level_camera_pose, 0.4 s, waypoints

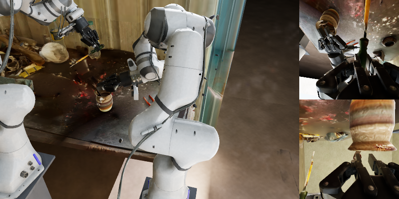R -244 763 1056, -96 29 -6, 6 -2 -100, 26. L -259 634 1212, 57 78 -26, 25 13 96, 20. Camera 897, 0 62 78, 100 0 0
R439691514404529494506498400026 L435659553557578474525513596020

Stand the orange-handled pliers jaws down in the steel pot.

R458685515414550494493476403035 L435659553557578474525513596000
